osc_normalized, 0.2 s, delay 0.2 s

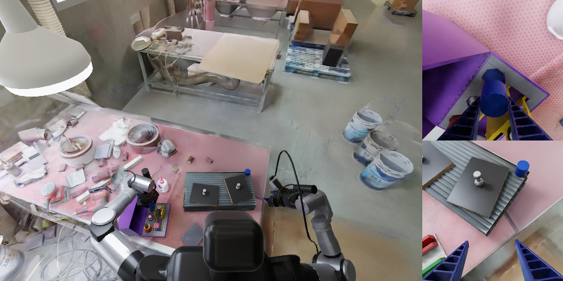R 398 -294 250, 52 39 -76, 60 -80 0, 61. L 423 374 82, 6 4 -100, 56 -83 0, 36. Camera -73 43 1234, 66 -3 -75, -2 -100 2

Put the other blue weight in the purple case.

[0.000, 0.000, 0.000, 0.000, 0.000, 0.000, -0.21, 0.001, -0.001, -0.031, 0.000, 0.000, 0.000, 0.59]
